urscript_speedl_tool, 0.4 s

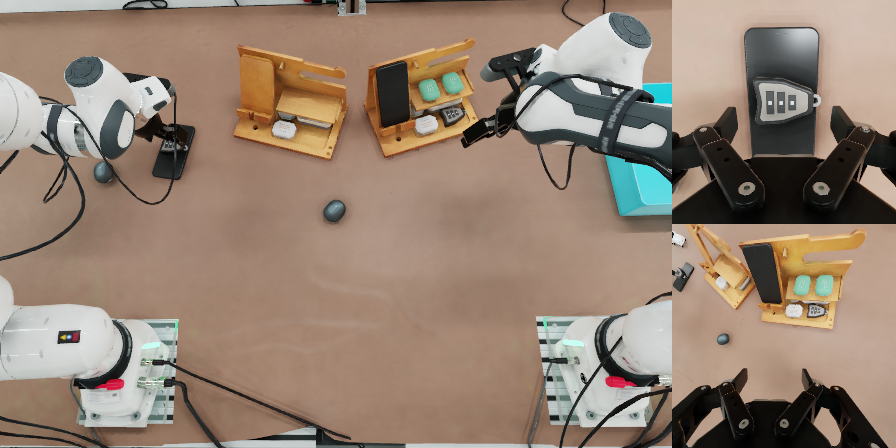R 280 828 467, -32 95 8, 87 26 42, 88. L -461 985 561, 2 99 15, 98 1 -18, 83. Camera 1045, -3 95 32, 100 3 0

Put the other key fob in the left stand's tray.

speedl(in_tool([0.000, 0.000, 0.000, 0.00, 0.00, 0.00]), a=5) # right
rq_move(0) # right
speedl(in_tool([-0.001, -0.001, 0.000, 0.00, 0.00, 0.00]), a=5) # left
rq_move(14) # left
